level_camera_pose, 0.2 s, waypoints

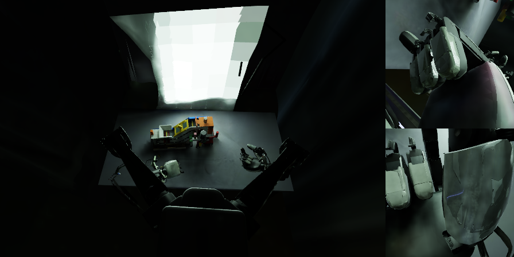R 325 1036 529, -32 -18 93, 53 -85 2, 32, tips 30 100 74, 32 42 79, 27 73 8, 43 70 -3, 56 69 -17. L -115 1162 423, 1 100 0, 89 -1 46, 31, tips 26 -98 80, 27 -40 82, 22 -72 17, 38 -71 6, 54 -70 -5. Camera 1221, 1 84 54, 100 -2 0
R581759382468482593553415502032t500500500i500500500m500500500r500500500l500500500 L471791356501600500589499546031t500500500i500500500m500500500r500500500l500500500

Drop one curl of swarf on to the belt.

R581759382468483593553415503030 L471793356501600500589499545036
